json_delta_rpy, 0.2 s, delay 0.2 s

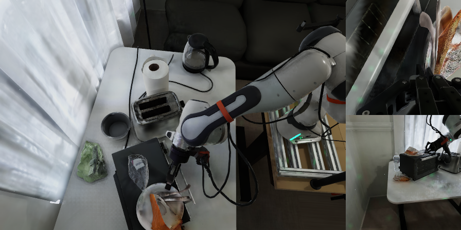R 613 369 223, 26 77 -58, 18 55 81, 6. Camera 597 503 1099, 2 -45 -89, -100 -7 1

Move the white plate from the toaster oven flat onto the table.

{"arm": {"position": {"x": -0.8, "y": -1.6, "z": 13.8}, "rotation": {"roll": 1.4, "pitch": -0.5, "yaw": 0.1}, "grip": 0.00}}
